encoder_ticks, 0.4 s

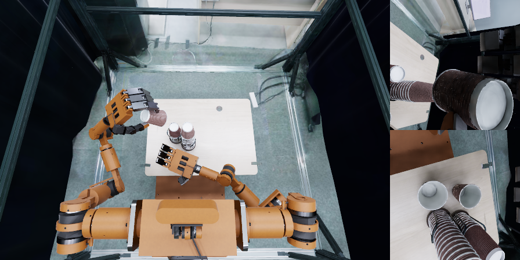R joints 107 -84 -134 -98 57 31 -52, 244 65 265, -4 -21 -98, -96 -26 10, 114, tips -127 -31 147, -224 -160 110, -202 -193 107, -175 -220 93. L joints -102 -88 -112 91 -126 -83 -100, 455 203 530, 7 -55 -83, 89 -33 30, 52, tips -131 57 132, -157 128 127, -119 143 128, -94 167 116. Camera 78 -10 1463, 32 -1 -95, 0 -100 2
3266,1089,520,928,2701,2399,1453,114,-127,-31,147,-224,-160,110,-202,-193,107,-175,-220,93,889,1047,773,3088,618,1108,905,52,-131,57,132,-157,128,127,-119,143,128,-94,167,116

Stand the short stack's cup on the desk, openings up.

3255,1098,532,913,2712,2401,1465,114,-127,-31,147,-224,-160,110,-202,-193,107,-175,-220,93,884,1042,763,3083,592,1100,900,51,-131,57,132,-158,128,127,-119,142,128,-94,167,116
